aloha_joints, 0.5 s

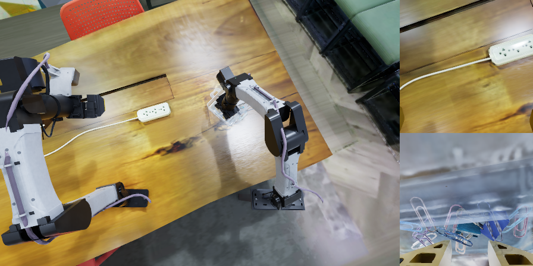R joints 26 127 96 -57 -10 79, 369 -98 17, -6 16 -99, -80 -59 -5, 26. L joints 14 77 98 -85 7 12, 270 356 312, 47 -1 -88, 1 -100 1, 94. Camera 14 -1 855, 30 1 -95, 1 -100 0
[0.236, 1.338, 1.712, -1.479, 0.124, 0.203, 1.00, 0.449, 2.221, 1.669, -1.003, -0.166, 1.386, 0.28]

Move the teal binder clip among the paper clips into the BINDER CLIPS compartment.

[0.236, 1.338, 1.712, -1.479, 0.124, 0.203, 1.00, 0.449, 2.221, 1.675, -0.980, -0.077, 1.570, 0.28]
